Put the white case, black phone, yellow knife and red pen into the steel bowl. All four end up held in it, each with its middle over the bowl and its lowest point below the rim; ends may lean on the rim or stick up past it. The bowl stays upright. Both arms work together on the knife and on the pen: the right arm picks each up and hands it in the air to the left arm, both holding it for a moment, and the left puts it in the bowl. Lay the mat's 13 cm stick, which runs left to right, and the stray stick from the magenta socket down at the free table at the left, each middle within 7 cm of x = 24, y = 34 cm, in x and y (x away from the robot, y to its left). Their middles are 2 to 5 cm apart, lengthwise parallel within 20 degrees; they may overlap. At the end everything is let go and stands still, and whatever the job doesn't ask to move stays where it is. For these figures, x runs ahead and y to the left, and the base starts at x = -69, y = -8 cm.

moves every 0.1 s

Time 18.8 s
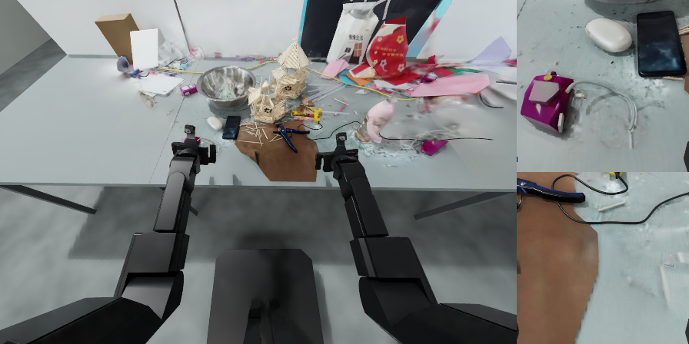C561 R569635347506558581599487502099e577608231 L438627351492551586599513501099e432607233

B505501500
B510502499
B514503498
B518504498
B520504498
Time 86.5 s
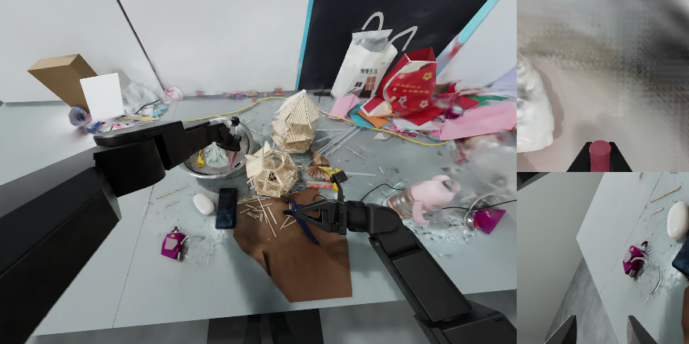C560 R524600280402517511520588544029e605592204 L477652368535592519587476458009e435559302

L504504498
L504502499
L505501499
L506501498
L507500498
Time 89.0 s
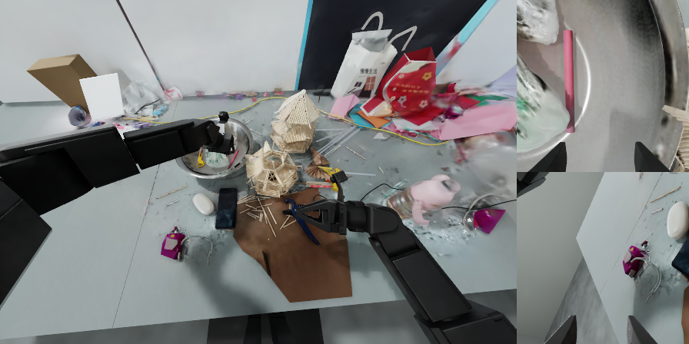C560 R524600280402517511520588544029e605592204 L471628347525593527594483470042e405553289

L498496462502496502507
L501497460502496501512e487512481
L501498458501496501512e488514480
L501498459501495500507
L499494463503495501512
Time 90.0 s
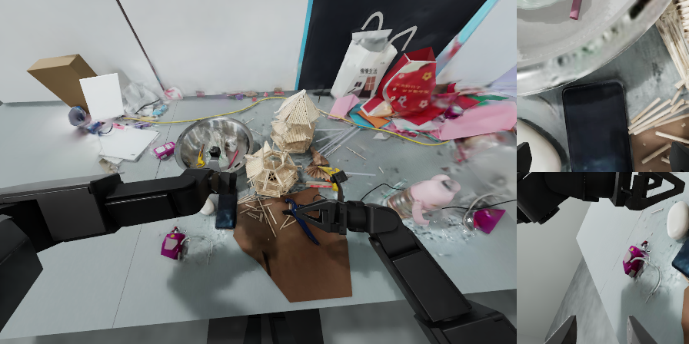C560 R524600280402517511520588544029e605592204 L468629311507592538600496491082e400566275

L501513467501496501510
L503517476501497501510e507524481
L502519483500496501506
L501517487499495501500
L496513494500495502500
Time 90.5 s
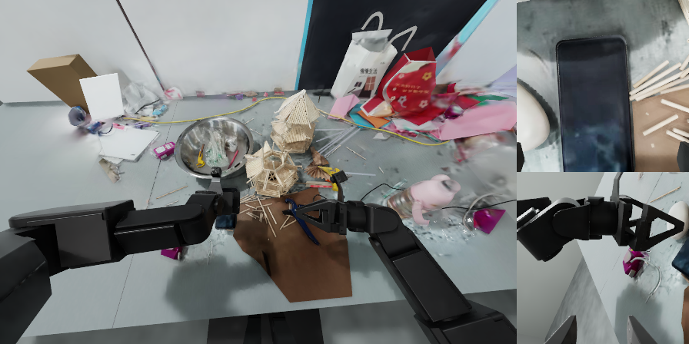C560 R524600280402517511520588544029e605592204 L469637300504592540600498496091e402576268

L497510498501497501506
L497509499501497501506
L496509500501497502500
L498508500
L497508500500497501500e502509489
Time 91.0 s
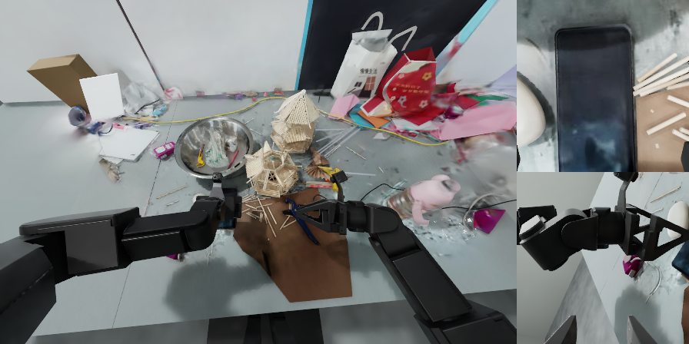C560 R524600280402517511520588544029e605592204 L469640298501591542600499499096e404579265

L496508500500497501500e502509487
L497509498499497501500
L497505500
L498501503
L497501503
L497501503
L497501503
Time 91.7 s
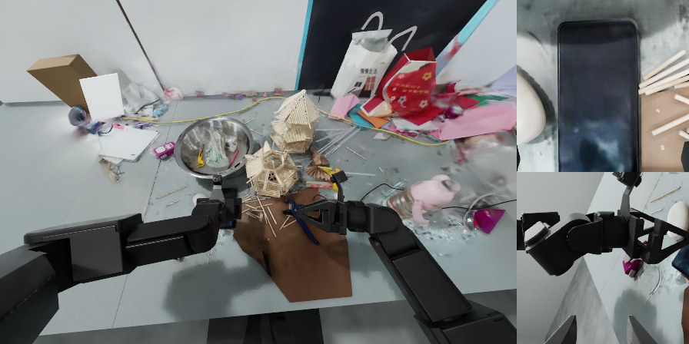C560 R524600280402517511520588544029e605592204 L468642297500591541600500501096e405582262

L498500503
L499500502
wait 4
L500510497
L500520494
L498529488499500500494
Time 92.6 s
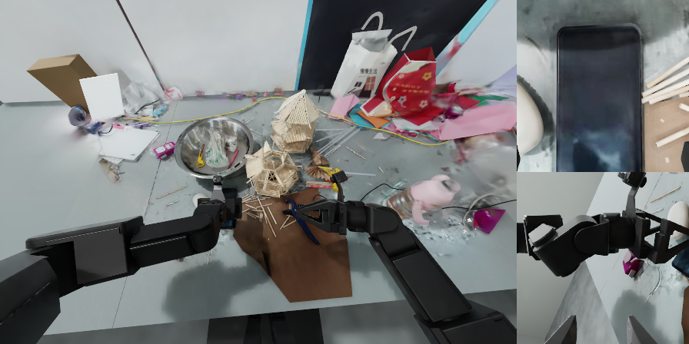C560 R524600280402517511520588544029e605592204 L469646298500590544600499501095e405583259

L498528487498500501494
L496522491
L499513496
L499511495e501505489
L499511496e501505489
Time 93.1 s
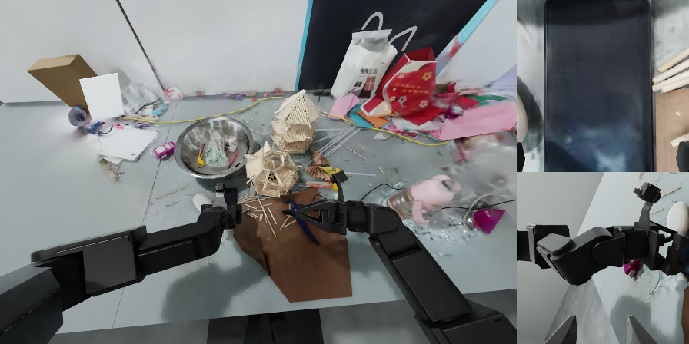C560 R524600280402517511520588544029e605592204 L468654296499590543600500501090e407587255

L498512495
L499511496
L499508497
L499508495
L500509495
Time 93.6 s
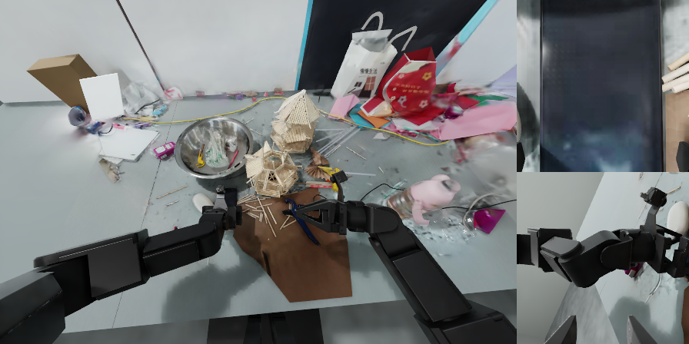C560 R524600280402517511520588544029e605592204 L468658296499590543600501501090e408588252

L500509496
L500507496
L500504496
L500502496
L500502495
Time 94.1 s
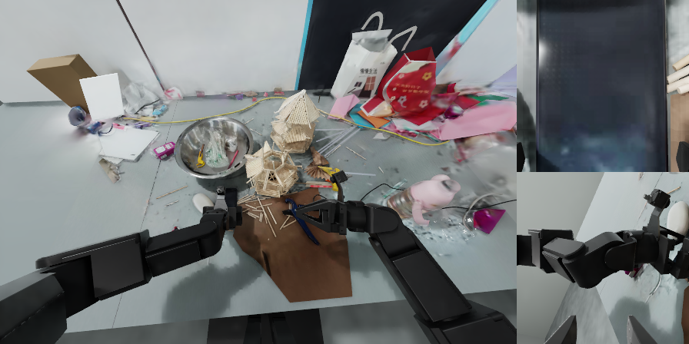C560 R524600280402517511520588544029e605592204 L468659296499590543600501501090e408589252

L501502495
L500501496
hold
hold
hold
L500500500500500499460
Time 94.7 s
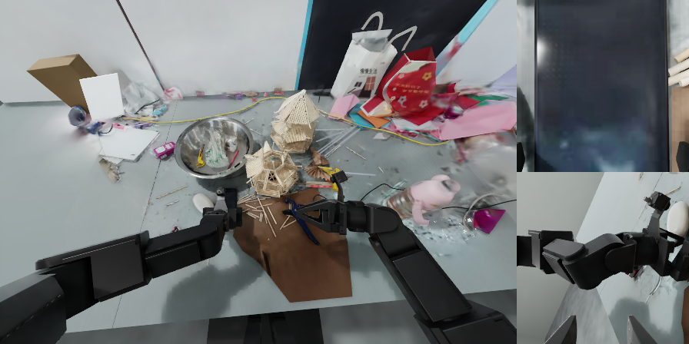C560 R524600280402517511520588544029e605592204 L468660295499591542600500502083e408589252

L500500500500500499460
L499500500500500500460
L499500500500501500460
L499500500500501500460
L500491500
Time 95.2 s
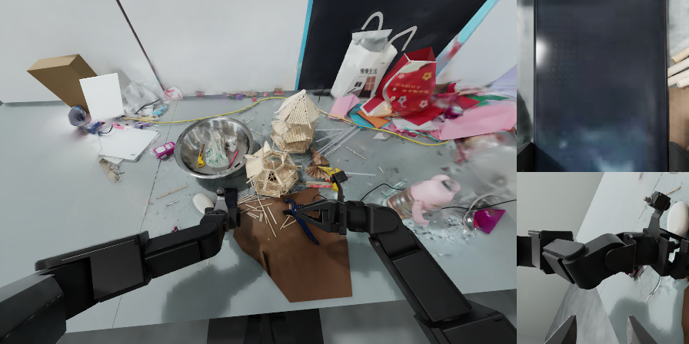C560 R524600280402517511520588544029e605592204 L468660295499591542600500502077e408588252

L500482500
L502468499
L503456503503501499490
L506442510504502498490
L507434511505502498490
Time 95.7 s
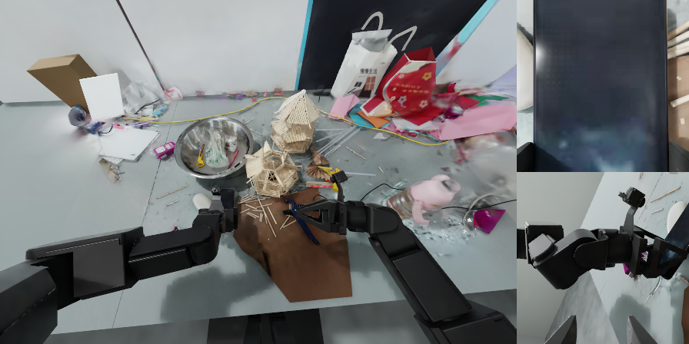C560 R524600280402517511520588544029e605592204 L467645290496593538600502504077e405585256

L508442511505503497490e496482528
L509454508504504497490e498485522
L504477503
L502488506502502499490
L499492509503500499490
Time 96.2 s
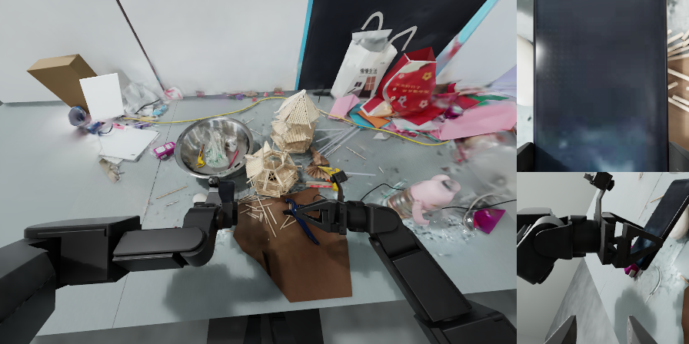C560 R524600280402517511520588544029e605592204 L469633290499592539600501501077e405580264

L499492509
L499493508
L499493507
L499494507
L499495506
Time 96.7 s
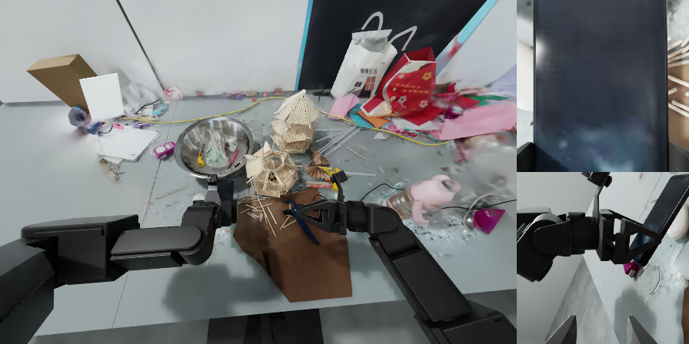C560 R524600280402517511520588544029e605592204 L468631292499591541600500502077e404580264

L501497504
hold
hold
hold
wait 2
L497499511
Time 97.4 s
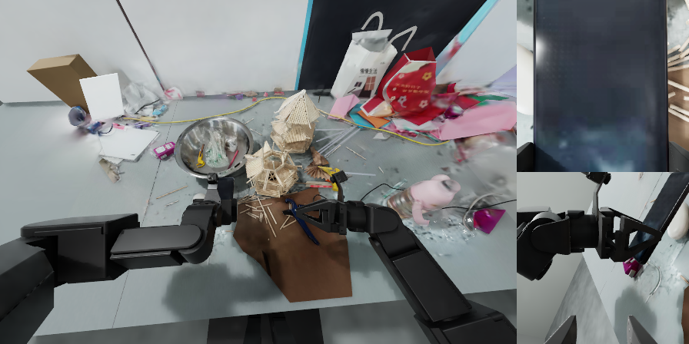C560 R524600280402517511520588544029e605592204 L469631293500591541600499501077e404579264

L495499523500498500490
L487499535501495502490
L485501540501494502490
L485501538501495502490e498499499
L485501538500495502490e500501498
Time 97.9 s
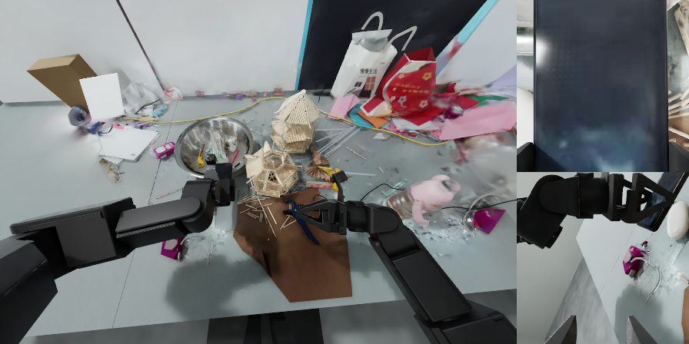C560 R524600280402517511520588544029e605592204 L466628309499591542600499504077e403576267

L485504536500494501490
L488507531498494501490
L490502537500494501490
L492499541501495501490
L491501539500495501490
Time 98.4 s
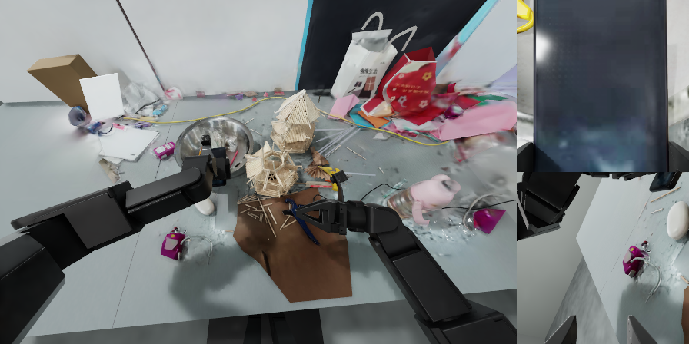C560 R524600280402517511520588544029e605592204 L460628326496591542599499512077e403575270

L489503537499495501490
L489502537500495501490e510501510
L489501537500495501490e511501510
L490502537500494500490
L490503538500494500490
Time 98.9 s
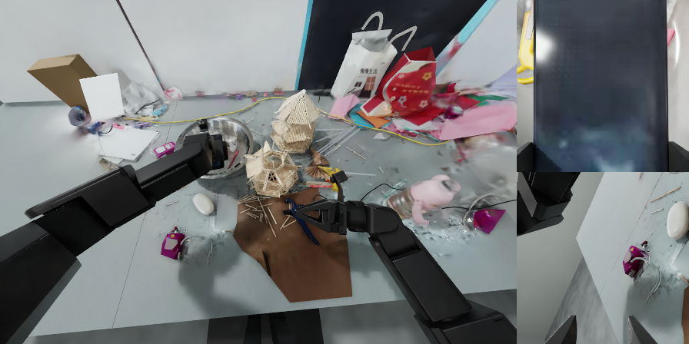C560 R524600280402517511520588544029e605592204 L456628344493591542598499517077e407574275

L489503538500495501490
L490513533499495501490
L490523529499495501490
L492524517498496501490
L495526506497497501490
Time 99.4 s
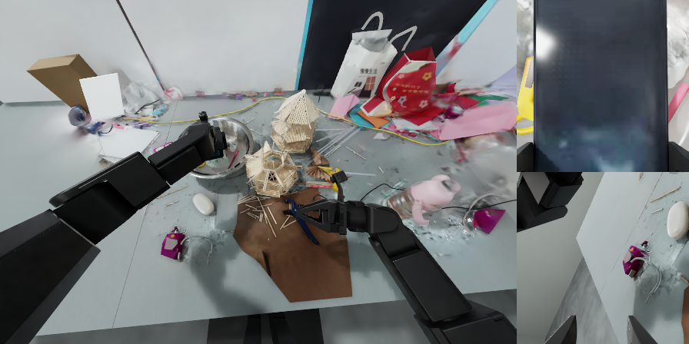C560 R524600280402517511520588544029e605592204 L452633357491590542598500522077e413574281

L497525502
L500527498
L501525494
L500524492497499500490
L500524490497499500490
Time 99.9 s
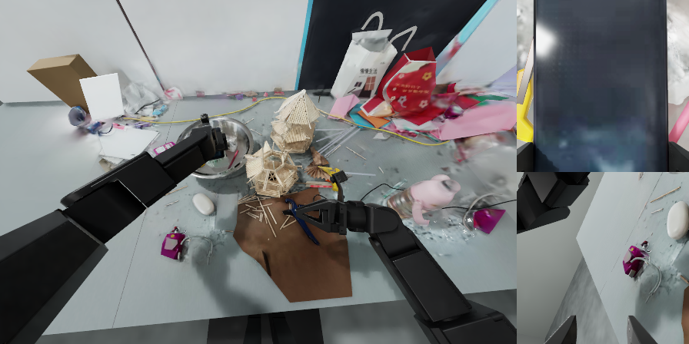C560 R524600280402517511520588544029e605592204 L451639360490590544597500522077e416576281

L501523490497499500490
L502519490497499500490
L502518491497499499490
L502518491
L501520490497499500490
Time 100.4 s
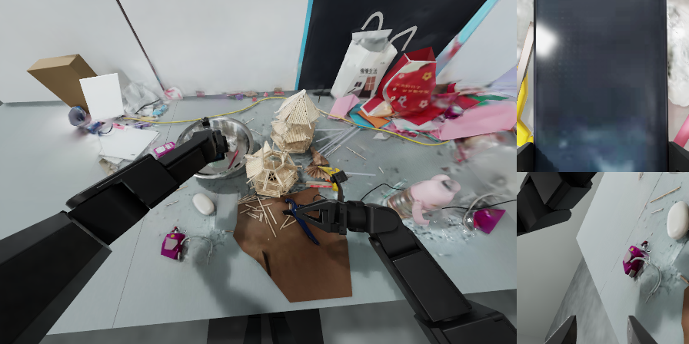C560 R524600280402517511520588544029e605592204 L451642360490590544597499523077e418577281

L501521490497499500490
L502518490497500500490
L502514490497500500490
L501512491
L501512491
L501512491
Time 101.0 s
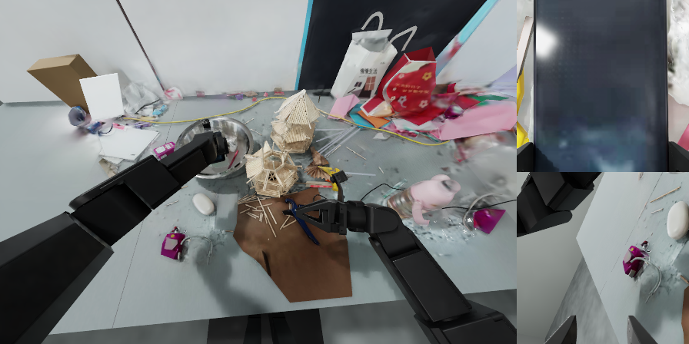C560 R524600280402517511520588544029e605592204 L451644360491590543597499523077e418578280

L501511491
L502509492
L502505496
L502502499
hold
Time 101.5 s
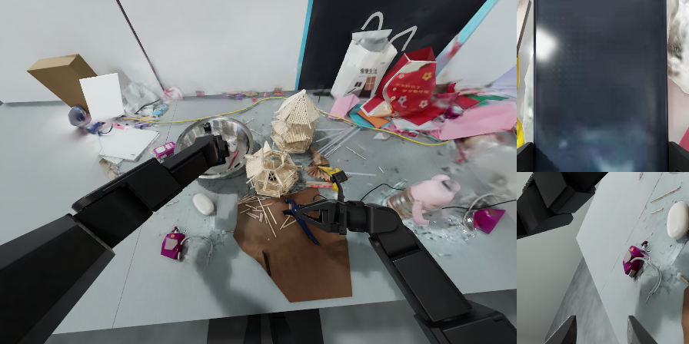C560 R524600280402517511520588544029e605592204 L452647358490591541597500523077e419579279

hold
hold
L500500499500500500516
L500500499500500500516
L500500499500500500514
hold
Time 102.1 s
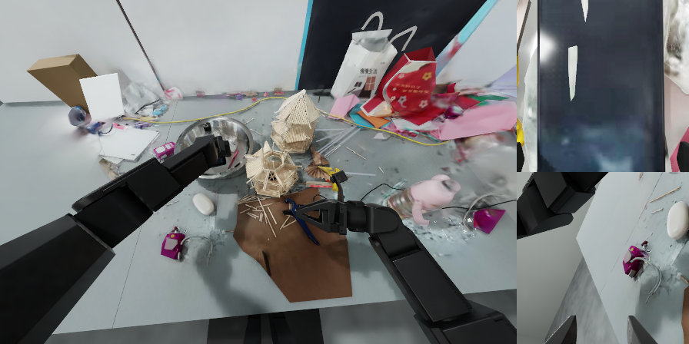C560 R524600280402517511520588544029e605592204 L452647358490591541597500523091e419579280

L499488499
L499476499
L500456502
L496443503
L497447496506498501500
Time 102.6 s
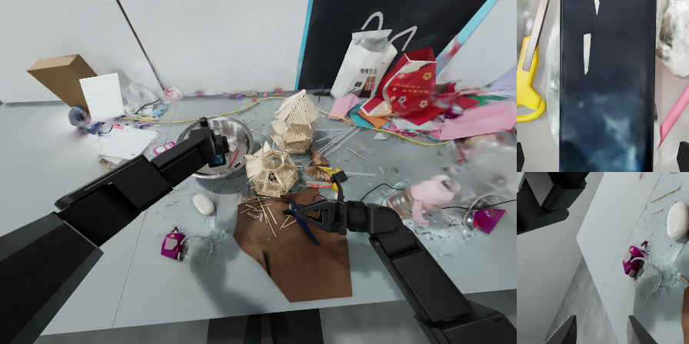C560 R524600280402517511520588544029e605592204 L452638354490593537597500525091e414575280

L499462483507496501500
L505482474503498500500
L502496465501497501500
L498501462501494502500
L498502461501495501500e494515477
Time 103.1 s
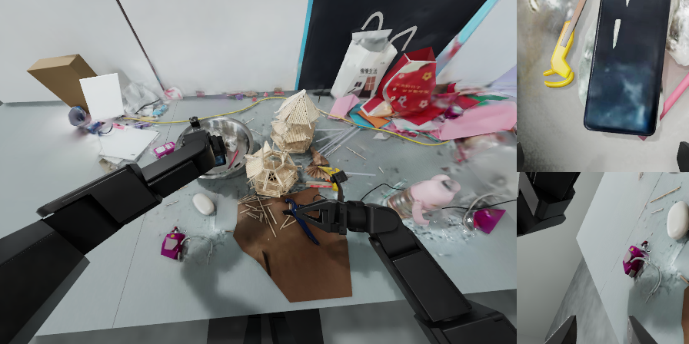C560 R524600280402517511520588544029e605592204 L451626344483589542593500536091e409575276

L499501461502495501500e495516476
L499503458501493499500
L499500462502495500500
L497498462502495501500
L497500460501494501500
